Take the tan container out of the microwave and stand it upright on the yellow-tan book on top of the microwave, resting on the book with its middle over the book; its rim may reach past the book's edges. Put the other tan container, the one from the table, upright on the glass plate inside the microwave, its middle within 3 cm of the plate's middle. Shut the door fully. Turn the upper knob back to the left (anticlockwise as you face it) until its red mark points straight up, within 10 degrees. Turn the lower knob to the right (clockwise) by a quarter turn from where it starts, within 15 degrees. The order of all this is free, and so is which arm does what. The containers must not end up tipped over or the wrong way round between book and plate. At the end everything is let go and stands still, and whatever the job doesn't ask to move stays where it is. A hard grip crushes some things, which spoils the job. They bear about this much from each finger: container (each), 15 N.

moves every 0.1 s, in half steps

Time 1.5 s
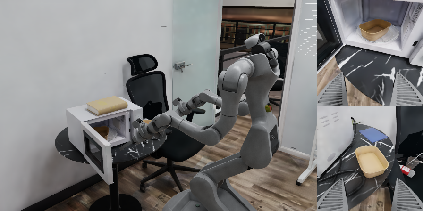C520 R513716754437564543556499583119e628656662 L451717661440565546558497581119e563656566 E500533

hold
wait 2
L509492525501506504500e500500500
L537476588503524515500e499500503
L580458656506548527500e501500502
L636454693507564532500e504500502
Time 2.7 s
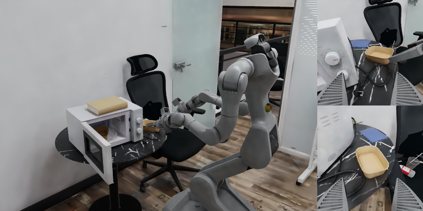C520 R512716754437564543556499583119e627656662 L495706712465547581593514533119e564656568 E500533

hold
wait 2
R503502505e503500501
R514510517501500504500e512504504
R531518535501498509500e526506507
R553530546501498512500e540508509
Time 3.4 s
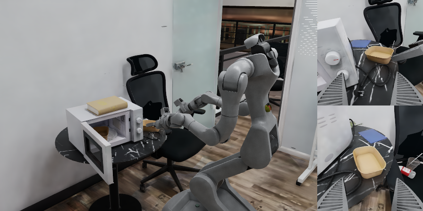C520 R514717757434562543555502583119e629657663 L495706712465547581593514533119e564656567 E500533

R572534558503496512500e551510512
R592532561504494514500e560508515
R608524560508490512500e568506515
R623516555512486511500e573504516
R634506545516484509500e575500515
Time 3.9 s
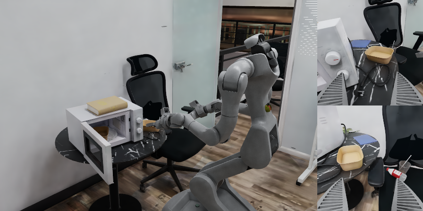C520 R537722773424551541549504587119e644659667 L495706712465547581593514533119e564656567 E500533

R642500535518482505500e577496514
R639494520518480502500e572494514
R635490508518478498500e568490512
R620490496517478496500e560490510
R603492491516482494500e550490507
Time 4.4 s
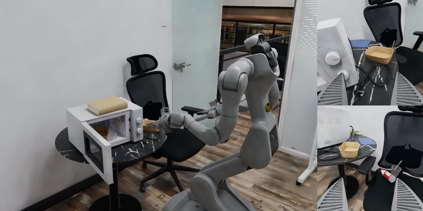C520 R570719779416543533533491594119e661657671 L495706712465547581593514533119e564656567 E500533

R579494488511486495500e538492503
R548498489507490496500e524494503
R521500496503496498500e512498499
R509502499
R504502499
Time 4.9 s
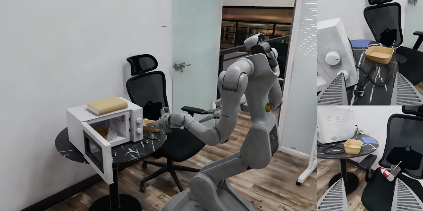C520 R581718777415543530526486595119e666656671 L495706712465547581593514533119e564656567 E500533

R504500499
hold
hold
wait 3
B505506500
B508510501
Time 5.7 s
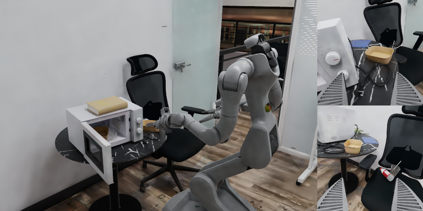C520 R581718777415543530526486595119e665656671 L495706712465547581593514533119e563656567 E500533

B511513501
B514516501
B515517501
B515518502
B515518502
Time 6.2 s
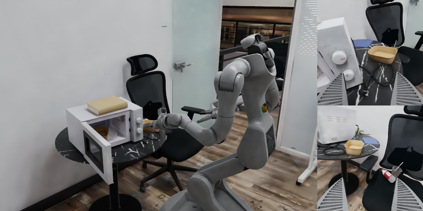C520 R576718776415543530526486595119e661656670 L489706710464547581593514533119e559656566 E500533

B515518502
B515518501
B516518501
B516518501
B516518502
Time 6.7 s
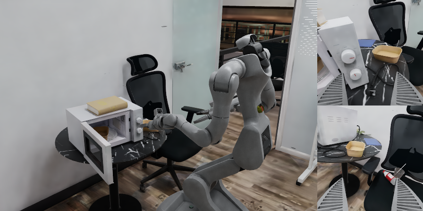C520 R569718774415543530526486596119e654656668 L483706708464547581593514533119e553656564 E500533

B515518502
B515518502
B515517502
B515517501
B515517501
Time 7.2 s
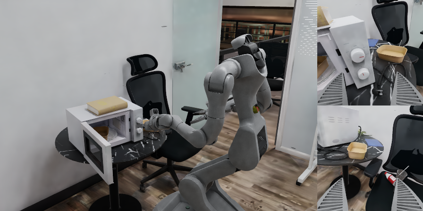C520 R563718772415543529526486596119e648656667 L477706706464547581593514533119e547656562 E500533

B516518501
B516518502
B516518502
B516518502
B515518502
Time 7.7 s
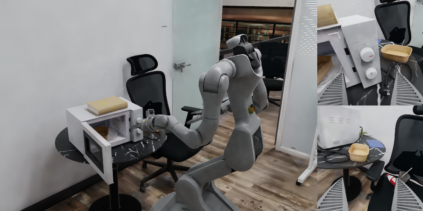C520 R556718771415543529525486596119e642656666 L470706704464547581593514534119e541656561 E500533

B515518501
B515517501
B515517502
B515517502
B515518502
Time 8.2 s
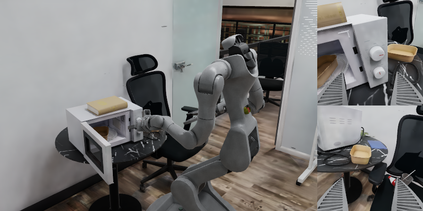C520 R550718769414543529525486596119e637656664 L465706702463547581593514534119e536656559 E500533

B516518501
B516518501
B516518502
B516518502
B515518502
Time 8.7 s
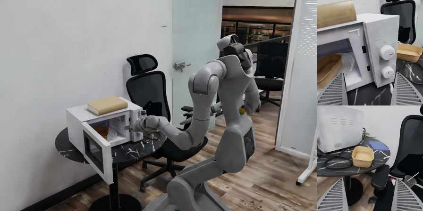C520 R543718767414543528525486596119e630656663 L458706700463547580593514534119e529656557 E500533

B515518501
B515518502
B515517502
B515517502
B516517501
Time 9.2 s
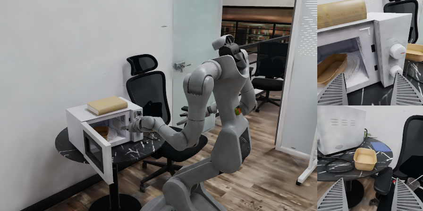C520 R537718766414543528524486596119e624656661 L452706698463547580593514535119e524656555 E500533

B516518501
B516518502
B516518502
B515518502
B515518501
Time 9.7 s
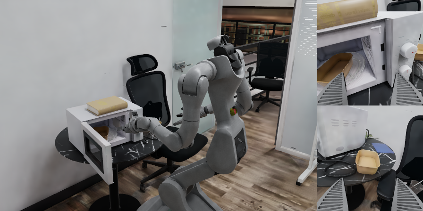C520 R530718764414543528524486596119e617656660 L445706696463547580593514535119e518656553 E500533

B515518501
B515518502
B515517502
B516517502
B516517501
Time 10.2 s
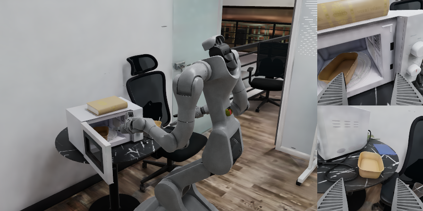C520 R524718762414543528524486596119e611656658 L439706694462547580592514535119e512656551 E500533

B516518501
B515518502
B515518502
B515518502
B515518502
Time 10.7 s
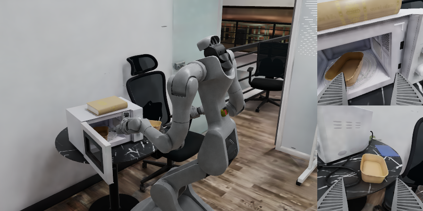C520 R518718760414543527523486596119e606656657 L433706692462547580592514536119e507656550 E500533

B516518501
B516517501
B516517502
B516517502
B515518502
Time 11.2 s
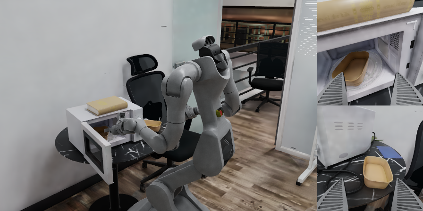C520 R511718758414543527523486596119e599656655 L427706690462547580592514536119e500656548 E500533

B515518501
B515518501
B512514501
B509510501
B506506501
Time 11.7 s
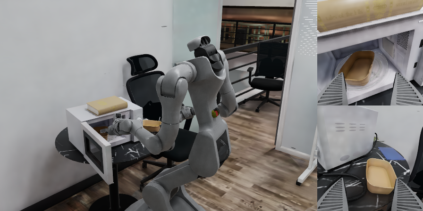C520 R506718757414543527523486596119e594656654 L421706688462547580592514536119e495656546 E500533

B504504501
hold
hold
hold
R472510508500498500460 L491508527500500500460
R445518513500498500460 L480518552498502501460
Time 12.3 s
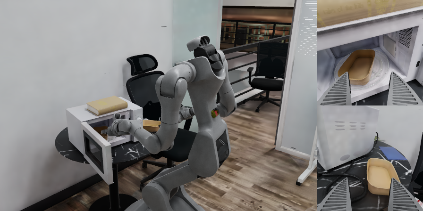C520 R502720757414544526522486597087e591656655 L420709690462548579592514536086e494656549 E500533

R446510515500498500460 L480506552501502502467
R445510517501498502475 L476502552502500503491
R443518519501498502485 L478510556
R451512516 L483504548
R463512516 L485506537
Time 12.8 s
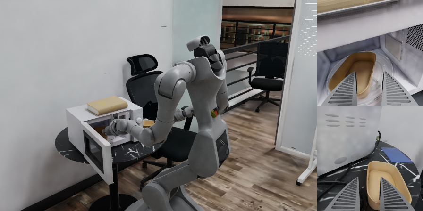C520 R490724760413543525521486597049e582656662 L415713701461547579592516535064e487652559 E500533

R470518512 L488512531
R474518511 L491512527
R482510509 L494502520
R484508508 L496500517
R484510505 L495504515
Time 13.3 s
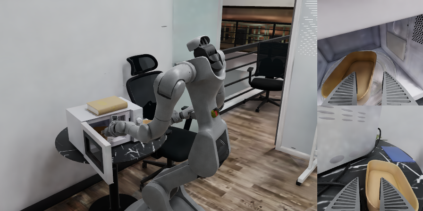C520 R486729762413543525521486597049e576655666 L413717705462547579592516535064e483649564 E500533

R487508506 L497504514
R489506505 L497500514
R489506505 L498500513
R490506504 L497500511
R490506504 L497500511
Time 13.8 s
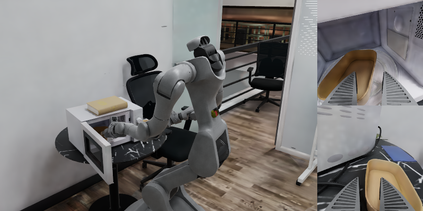C520 R485731763413543525521486597049e573654669 L412719706462547579592516535064e482648567 E500533

R490506504 L497498511
R492502502 L499496510
R494500501 L501492509
R496500500 L500492507
R496500500 L500492507
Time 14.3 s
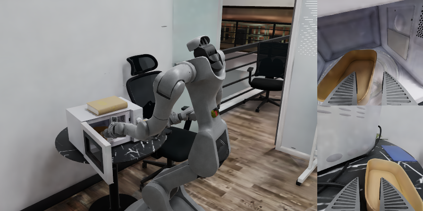C520 R484731763413543525521486597049e571653670 L412720707462547579592516535064e481647568 E500533

L500494507
L500496504
hold
hold
hold
R499500498500498500460 L501498502500502500460
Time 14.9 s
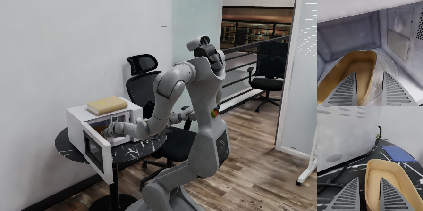C520 R483731763413543525521486597049e571653670 L412719708462547580592515535064e481647568 E500533

R500500496500498500460 L503498501500502500460
R498498492500500500476 L502500499500500500462
R498500489 L502504499499500498486
R503508489 L503506498
R504508491 L505506497
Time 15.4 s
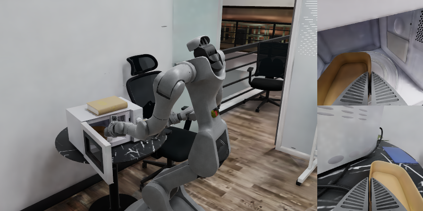C520 R482730762413542525520485597004e572654669 L412718708462546580592515535004e480647568 E500533

R505506492 L503504498
R506508494 L503504498
R505506497 L502504499
R503506498 L502504499
R506492494 L503494498
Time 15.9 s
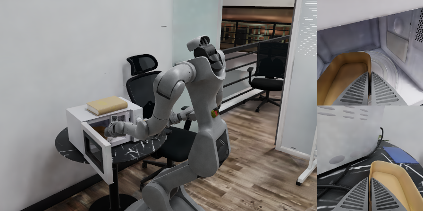C520 R482730761413542525520485597004e573654667 L412718708462547580593515535004e481647568 E500533

R511480491 L504484495
R515464486 L503472493
R516456483 L500466493
R512474488 L500476496
R509496495 L496490498
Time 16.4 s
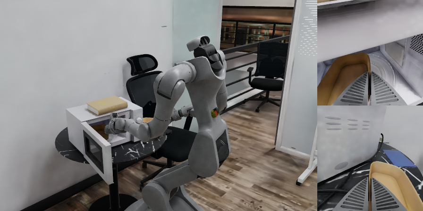C520 R484723758413543525520484597004e580656661 L414713707463547580593514535003e483649565 E500533

R504500500 L496496498e491498494
L494496499
L488492500
L491490501
L497492502
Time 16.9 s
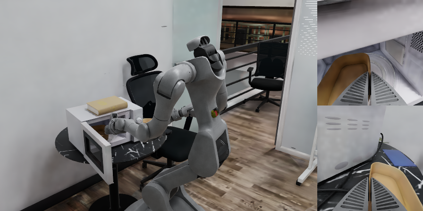C520 R485723758413543525520485597004e580656660 L414713707463547580593514535003e482649564 E500533

L498494504
hold
hold
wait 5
R515496479502500499500 L519496477503502501500
R532490457504502500500 L540494454
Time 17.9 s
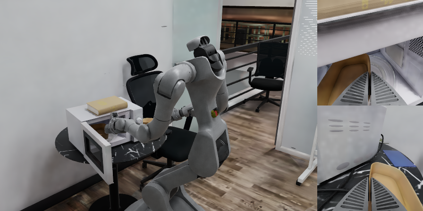C520 R486721756413542525520484597004e582657657 L415710705462545581593515535003e484650561 E500533

R541494444504504500500 L554502439503502501500
R529502459 L538512455
R530500461502502499500 L535512455500502500500
R535492455504502500500 L543500448
R543494443504502500500 L550502436503502501500
